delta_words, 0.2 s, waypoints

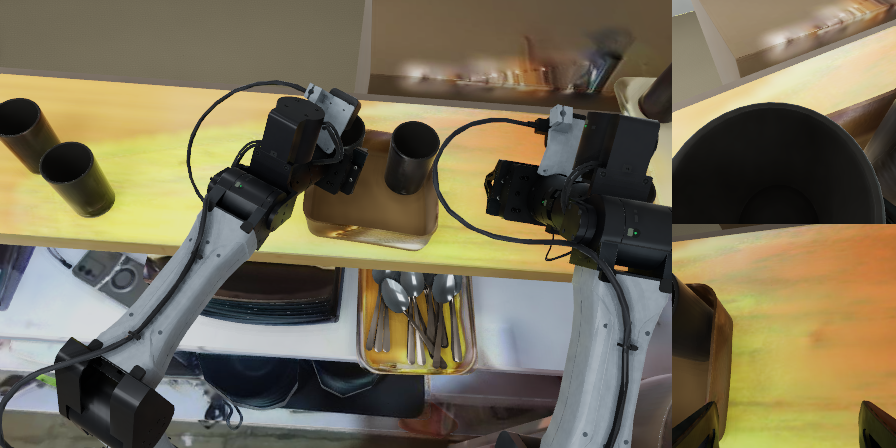R 266 568 357, -8 75 66, 99 15 -5, 70. L 34 634 467, 44 51 73, 86 0 -51, 83. Camera 942, 4 89 46, 100 -5 0

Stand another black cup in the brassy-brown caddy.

R right 0 tipright 1 close 1 L left 9 up 21 near 20 ccw 1 close 1
